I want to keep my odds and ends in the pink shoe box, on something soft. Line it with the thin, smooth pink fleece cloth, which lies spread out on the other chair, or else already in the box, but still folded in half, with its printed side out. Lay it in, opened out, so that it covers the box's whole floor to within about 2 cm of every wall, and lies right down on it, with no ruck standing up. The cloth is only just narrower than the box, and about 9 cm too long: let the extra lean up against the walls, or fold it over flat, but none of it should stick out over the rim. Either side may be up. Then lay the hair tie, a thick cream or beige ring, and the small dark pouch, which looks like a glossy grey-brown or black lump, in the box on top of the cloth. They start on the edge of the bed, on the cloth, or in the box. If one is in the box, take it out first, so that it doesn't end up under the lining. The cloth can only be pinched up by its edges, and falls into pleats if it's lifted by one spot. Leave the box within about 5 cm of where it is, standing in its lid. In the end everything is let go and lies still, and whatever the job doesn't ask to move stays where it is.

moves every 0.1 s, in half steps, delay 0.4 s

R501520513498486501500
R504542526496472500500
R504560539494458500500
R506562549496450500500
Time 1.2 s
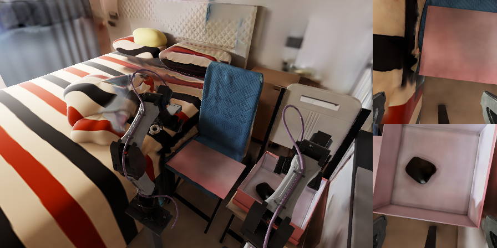C537 R600654370523589540585502447090 L481651442524587543587501451090

R506558554499446496500
R504554554502444495500
R502554555502442495500
R501554558501442497500
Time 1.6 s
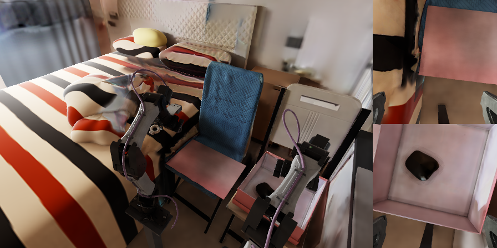C537 R600660372518591538588502453090 L481651442524587543587501451090

R501556558501440497500
R498560556501440497500
R495564553501442497500
R494568552502442499500
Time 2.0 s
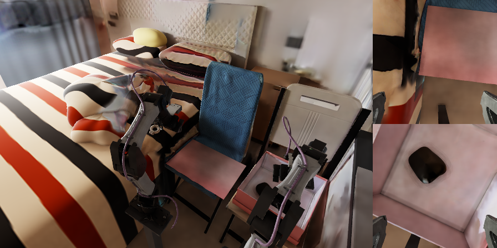C537 R602672378507593537597501478090 L481651442524587543587501451090

R493574550500444500500
R492574546500448500500
R489562538502456499500
R488552530502464499500
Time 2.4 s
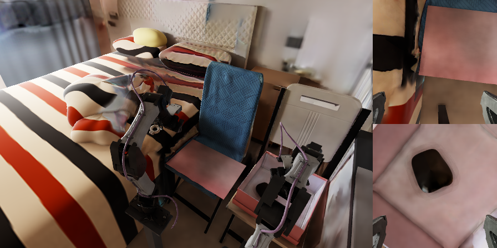C537 R603683385498594535600501503090 L481651442524587543587501451090

R488542524504472500500
R489540521503476501500
R488536518501480504500
R487530516501482504500
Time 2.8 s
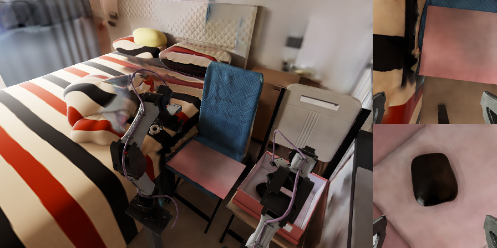C537 R603695391491595531597502524090 L481651442524587543587501451090

R485526512501484504500
R485522510501486504500
R485524510501488504500
R484524508500488506500
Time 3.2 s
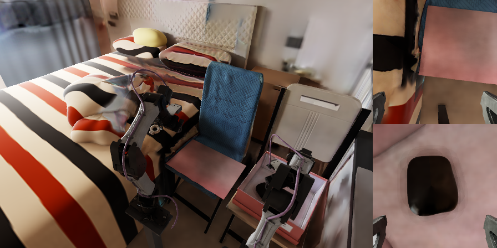C537 R604700393489595530594500533090 L481651442524587543587501451090

R484522508500488506500
R485516506500490506500
R485510506500492506500
R484508504500494506500
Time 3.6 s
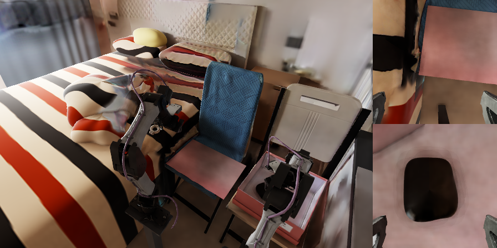C537 R604703394489595530593499537090 L481651442524587543587501451090

R482508503500494506500
R482506503500494506500
R482506503500494506500
R485504501500494506500
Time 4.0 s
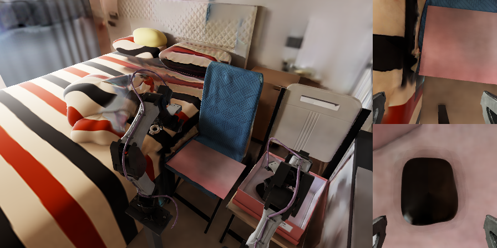C537 R604705395488595529592499538090 L481651442524587543587501451090

R489504500500496504500
R493504498
R497502497
hold
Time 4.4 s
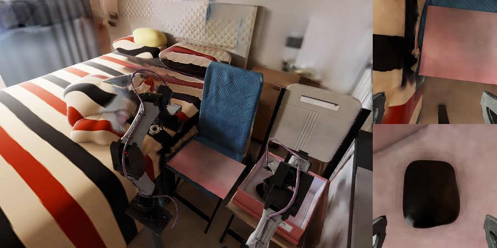C537 R603705395487595530592500540090 L481651442524587543587501451090

hold
hold
hold
R496528506
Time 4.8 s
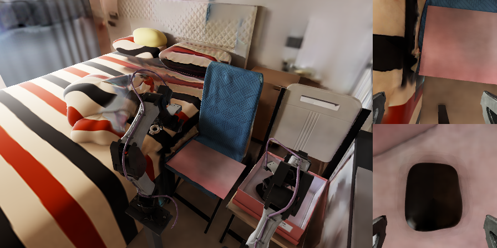C537 R602706396486594530591501541090 L481651442524587543587501451090

R492554512
R492560514
R500556517
R512540519505504496500
R514534518507504495500
R512524515505504496500
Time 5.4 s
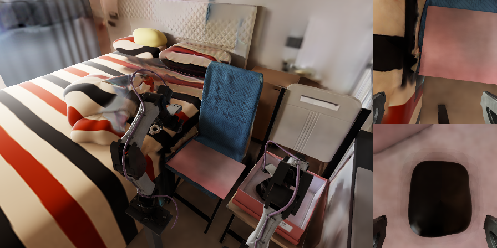C537 R599711395483595527590504543090 L481651442524587543587501451090

R508524510
R505520507
R504522505
R503522503
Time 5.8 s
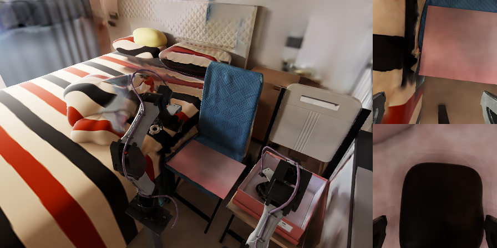C537 R599718396483595528590503543090 L481651442524587543587501451090

R504520505
R504520505
R504518505
R503512503
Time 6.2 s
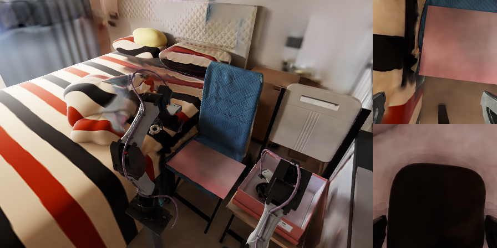C537 R600722397484594529590502543090 L481651442524587543587501451090

R504504505
R503504503
R503504503
R503504503
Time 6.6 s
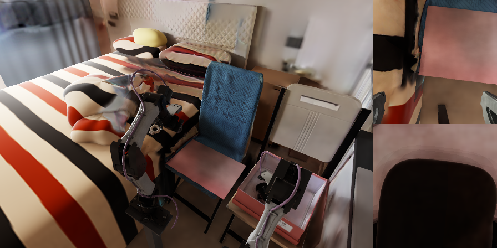C537 R600725396484595528590503543090 L481651442524587543587501451090

R503504503
R503504503
R503504503
R503504503501504497495
R503504503501504497495
R503504503500504500490
R501504502500502500490
R498504501500502500490
R500504500498502501490
R498504501498502501490
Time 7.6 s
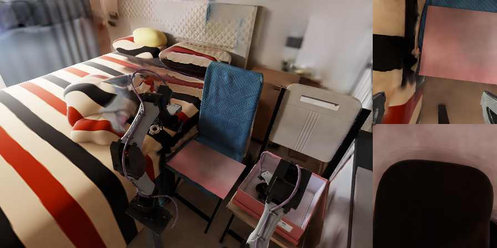C537 R600725397485595529590502543084 L481651442524587543587501451090

R498504501498502501490
R499504498498502501490
R497502499498500501495
R499504498498500501495
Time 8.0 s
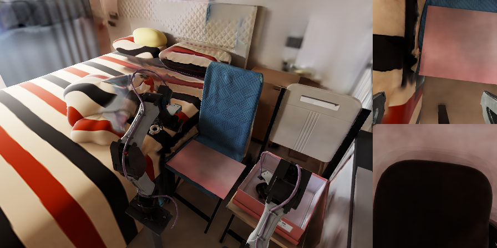C537 R600725397485594529591502542077 L481651442524587543587501451090

R501458497498500501495
R502412495498500501505
R505368496
R511330500505500496500
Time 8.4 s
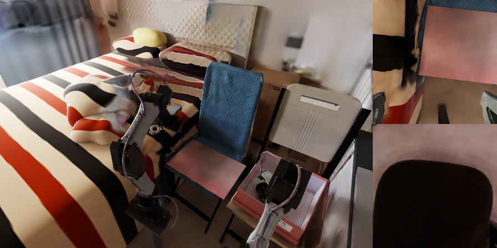C537 R600725397485594529591502542076 L481651442524587543587501451090

R510358498508500493500
R501360491505502496500
R492364484
R467358504500508500500
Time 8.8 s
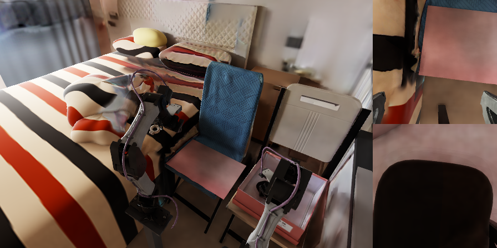C537 R600717397483595526591505542076 L481651442524587543587501451090

R440358523503514497500
R415394530503516497500
R413428529501520497500
R428450530503526497500
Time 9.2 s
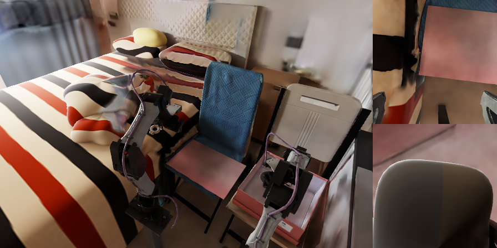C537 R601700398483595527591504541076 L481651442524587543587501451090

R463458521504524494500
R467458526508524493500
R462458534512524491500
R448456544513526491500
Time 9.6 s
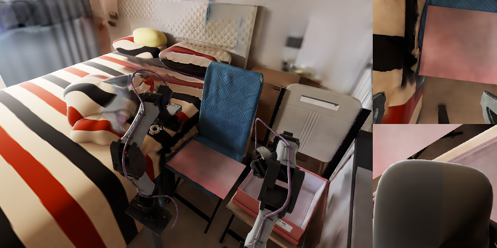C537 R586689404483595526592506539076 L481651442524587543587501451090

R461456537513520491500
R465456537513522491500
R465456543513524491500
R454456554515524490500
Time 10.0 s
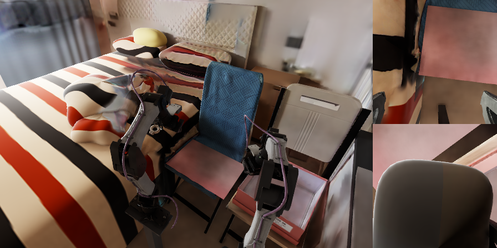C537 R577689408485596524595507530076 L481651442524587543587501451090

R466456550516518492500
R467464553517520494500
R465470554515524494500
R453470563514526492500
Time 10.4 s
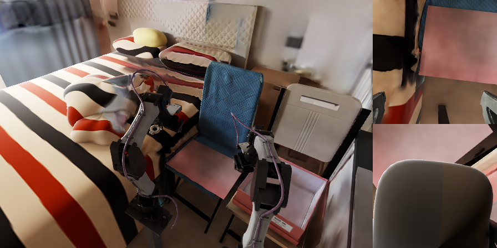C537 R566689412489597523597505524076 L481651442524587543587501451090

R463466555515520494500
R466472556515520494500
R465482554515522494500
R455490562515524494500
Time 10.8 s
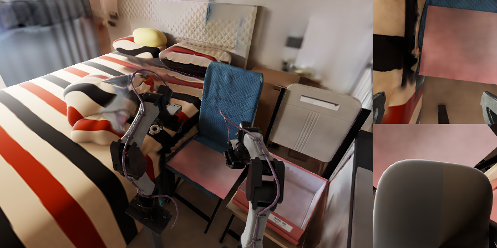C537 R557688417492597524598504517076 L481651442524587543587501451090

R466484552516518496500
R476498548516518496500
R488512547518518495500
R487530550518516495500
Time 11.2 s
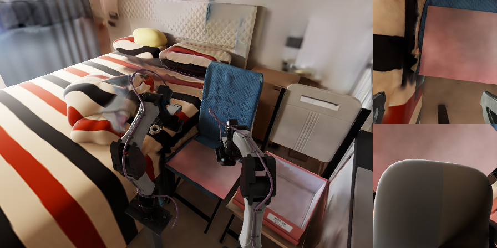C537 R549690422495597525599503511076 L481651442524587543587501451090

R492552540516512496500
R497564531516508496500
R508564531516508496500
R513530538519506495500
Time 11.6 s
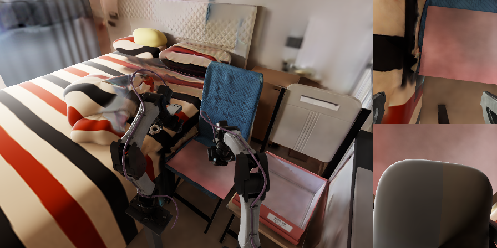C537 R541696426496597525600502505076 L481651442524587543587501451090

R510526543522504496500
R511524541522504496500
R509532535518502497500
R510526532516502496500
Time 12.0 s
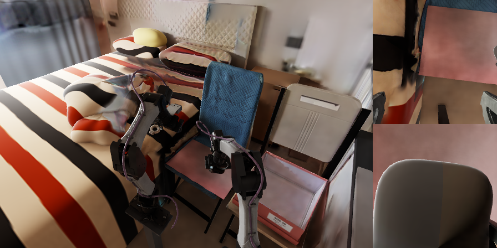C537 R538710425498597522600502502076 L481651442524587543587501451090

R511516534516502496500
R509506535518502495500
R510502532518502495500
R511502530516502496500
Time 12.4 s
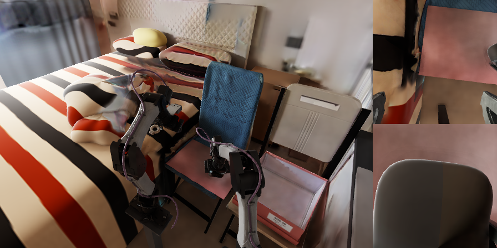C537 R539719426498597524600502501076 L481651442524587543587501451090

R511500528513502495500
R511496528513502495500
R510500526511502496500
R510504522511502496500
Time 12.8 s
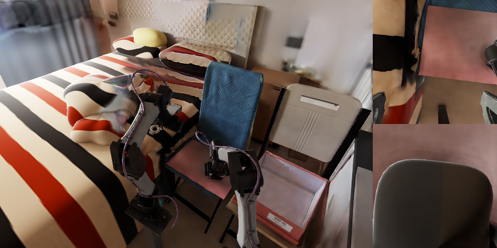C537 R539724427498597526600502501076 L481651442524587543587501451090

R512506519509502496500
R510504515507502495500
R509502513505502496500
R511502513505502496500
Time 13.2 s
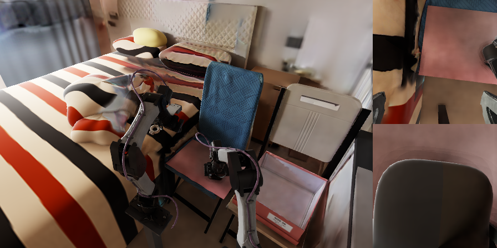C537 R539725428498596528600502501076 L481651442524587543587501451090

R511502513505502496500
R511502513505502496500
R511502511505502496500
R509502507
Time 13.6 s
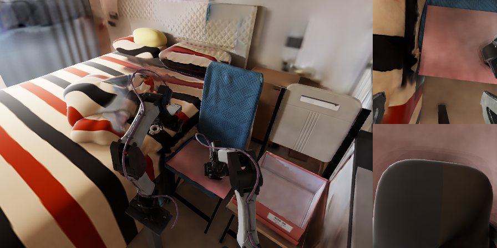C537 R539726429498596529600502501076 L481651442524587543587501451090

R508502505
R507502502
R504502500
hold
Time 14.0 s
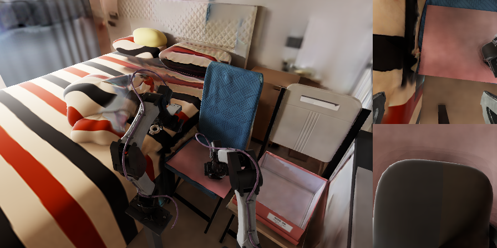C537 R539726430498595531600501501076 L481651442524587543587501451090

hold
hold
R503502497
R503500497497500499514 L524516495498494501500
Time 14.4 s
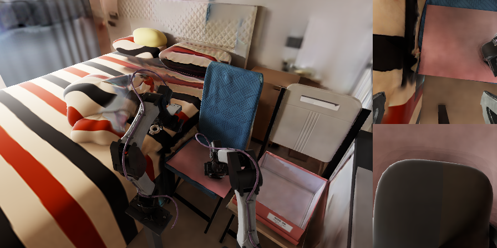C537 R539726431499595532600501501076 L481651442524587543587501451090

R501500497497500499514 L549534488496488501500
R500502496498500501509 L553538486496486501500
R496472495 L548536492497480499500
R496442495 L542528499502474499500
R496412495 L547534499502474499500
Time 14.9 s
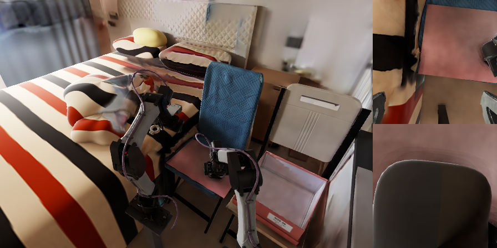C537 R540726431500595533600500500084 L483653441523588542587501451090

R495414498 L535524502502478499500
R507392506505504502500 L536530503500476500500
R520376507510508503500 L542536503500474500500
R528362511512510504500 L552544497498478501500
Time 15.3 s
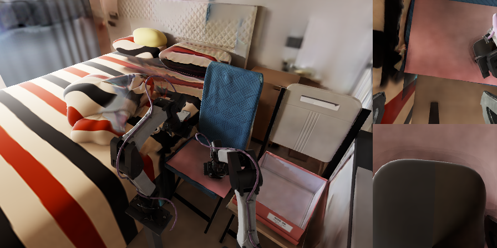C537 R540725430501595530600499500089 L492659438521589540589500453090

R551368510514518503500 L552546497496476501500
R569384506514524503500 L551544500498474501500
R581402499511528502500 L553544499499474503500
R556418500511520502500 L535534502501478502500
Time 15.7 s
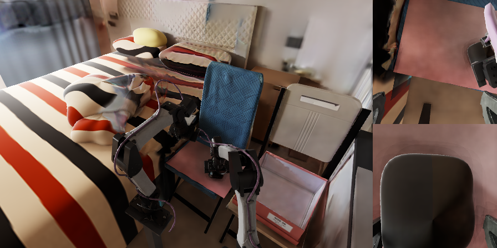C537 R541719429502596526600498499089 L500663436518590540592499460090

R553414503514520503500 L533534502501478502500
R559406507518522502500 L536536499501478502500
R572396509520526501500 L548544492499478503500
R557402510520522501500 L535536497499482503500
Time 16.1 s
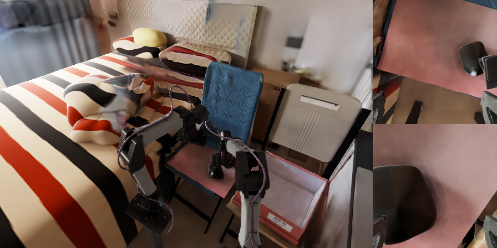C537 R553711429506596527599497487089 L509670434515591539594499466090

R559402507520522501500 L534536500499480503500
R560406505518522502500 L536534499501480502500
R571400505517526500500 L547544495501480502500
R556406506517520500500 L538532498503484501500
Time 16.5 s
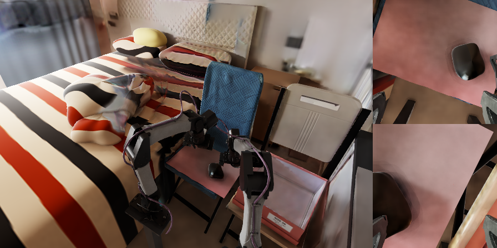C537 R563707429510596526597497476089 L516675432511592538596499473090

R559408503517522500500 L535530502504482500500
R559414499515522501500 L537532503504480500500
R572410498515526501500 L545544500503480501500
R559418499513522499500 L535534502503484501500
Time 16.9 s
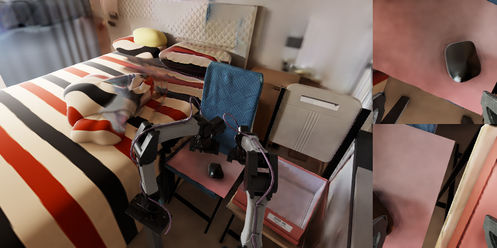C537 R573702429514595527594497465089 L522682430508593536598500479090

R568426493510524498500 L531536503504484500500
R562434493508524499500 L529534504504484499500
R562438495509524501500 L532542500504484500500
R554444496509520501500 L528542500503486501500
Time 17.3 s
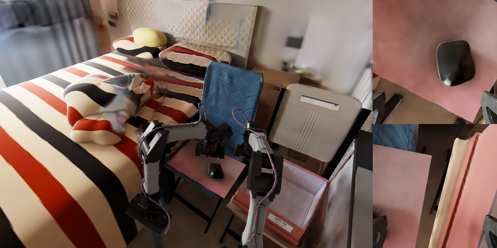C537 R583695430517594529589498455089 L528689429504593535599501486090

R534454493506514500500 L524538501504486500500
R512462498506506500500 L519532504504488500500
R498466501506502500500 L514532503503488503500
R497466503507502502500 L511532502504490505500
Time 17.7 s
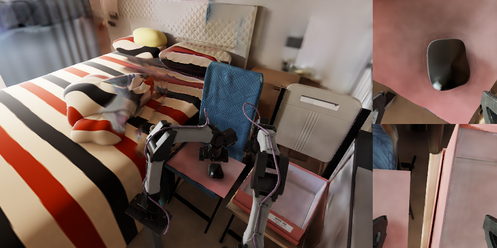C537 R592690429521593529584498446089 L532694428503594535600500491090

R497464503507502502500 L507528502504492505500
R498464505509502501500 L507522502504494505500
R498468505509500501500 L505520502504494505500
R496478501 L503524503502494506500
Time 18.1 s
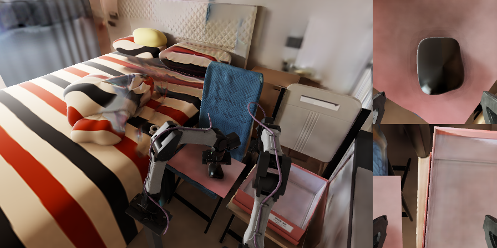C537 R597689428523593527581497441089 L537700427503594535600498496090

R496480501 L504524500502494506500
R496480501 L503518501502494506500
R496480501 L501512502504496505500
R498480501 L499506503504498505500
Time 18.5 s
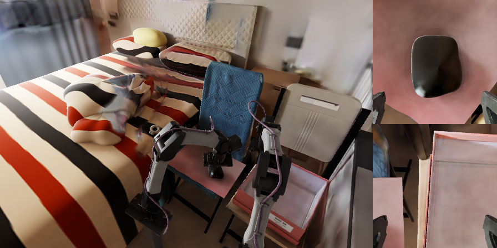C537 R597687428524593528580498440089 L538703427502594535600498499090

R498484501 L497504503504498505500
R500490500 L494506502503498507500
L494506502503498507500
L496504501502498506500
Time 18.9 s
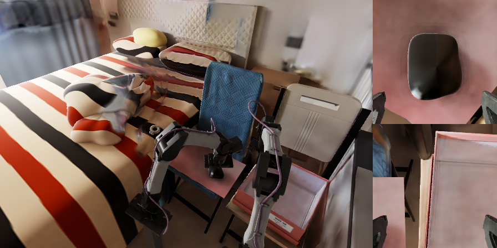C537 R597686429523593529580499440089 L539705427502594535600498500090

R500504500 L496502501
L496498501
hold
R500504500
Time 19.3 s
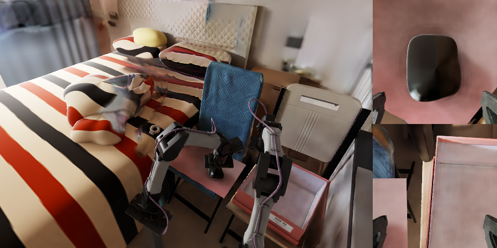C537 R597684429523592531580500441089 L539705427501593536600499501090

hold
hold
R502504499
hold
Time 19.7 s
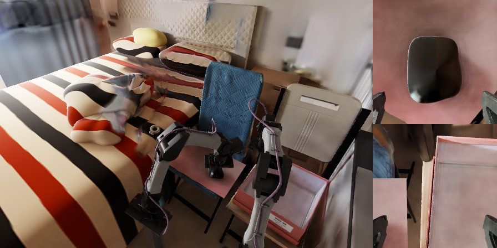C537 R597684429523592531580500441089 L539705428500593537600499501090

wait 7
L502528512503500501500
L506554526
L505566530503498501500
L501570525
L498560522
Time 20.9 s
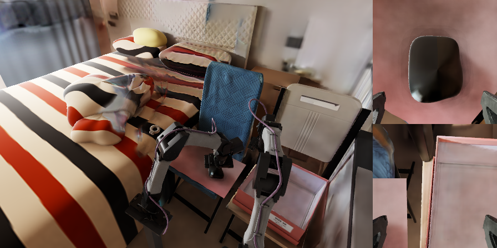C537 R597684429523592531580500441089 L539705428500593537600500502090

L498550518
L499536515
L496532512
L496528512
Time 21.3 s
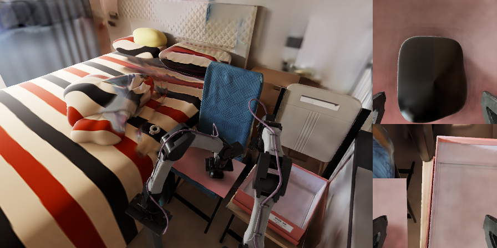C537 R597684429523592531580500441089 L540714429498593536600502502090

L493530509
L490530508
L490530508
L490528508
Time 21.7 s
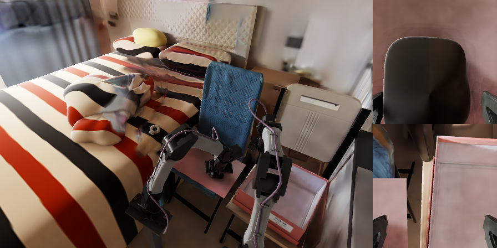C537 R597684429523592531580500441089 L541719430499593537600500502090

L490528508
L490522508
L490516508
L490512508
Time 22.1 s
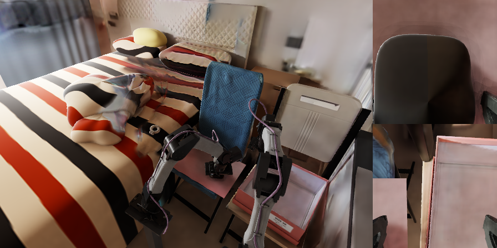C537 R597684429523592531580500441089 L541722430499593537600500502090

L490510508
L490508506
L493506503
L494504502
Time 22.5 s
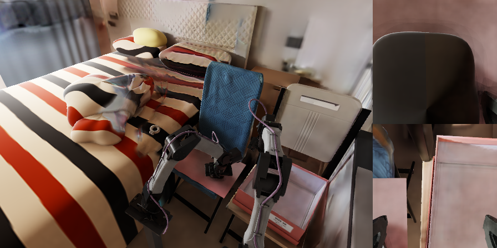C537 R597684429523592531580500441089 L541725430499593537600500502090

L496504500
L496504500
L496504500
L496504500
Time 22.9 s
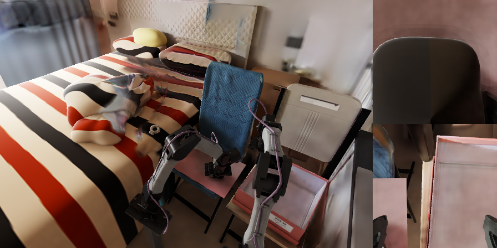C537 R597684429523592531580500441089 L540725431499592538600500502090

L496504500501498502495
L496504500501498502495
L495504498500498500490
L497504497498500501490
L496504495498500501490
L498504494496500501490
